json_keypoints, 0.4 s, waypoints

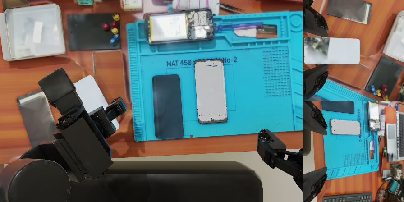R 255 -250 144, 42 0 -91, 0 -100 0, 82. L 282 152 26, 18 11 -98, 50 -86 0, 73. Camera 298 21 703, 2 0 -100, 0 -100 0
{"right": {"points": [205.3, -249.9, 253.3, 255.3, -198.9, 144.2, 255.1, -301.3, 144.2]}, "left": {"points": [259.9, 138.5, 142.9, 305.1, 111.6, 25.5, 258.5, 191.6, 25.8]}}

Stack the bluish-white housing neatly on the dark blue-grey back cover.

{"right": {"points": [205.3, -249.8, 253.3, 255.2, -198.8, 144.1, 255.1, -301.2, 144.2]}, "left": {"points": [248.6, 21.1, 149.5, 279.7, -18.1, 31.9, 266.8, 68.6, 32.3]}}
